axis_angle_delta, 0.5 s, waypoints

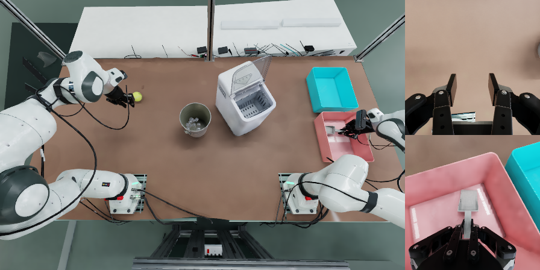R 328 -848 49, 11 31 -94, 93 -37 -1, 19. L 413 457 273, 0 -12 -99, -1 -99 12, 45. Camera -31 43 1066, 32 1 -95, 0 -100 -1

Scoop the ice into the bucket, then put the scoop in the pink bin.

right position: 0.2 -1.6 -1.9; rotation: -0.98 0.11 0.19 3.0; gripper: 0.0
left position: 0.0 0.0 0.0; rotation: 0.54 -0.59 -0.60 0.7; gripper: 4.4
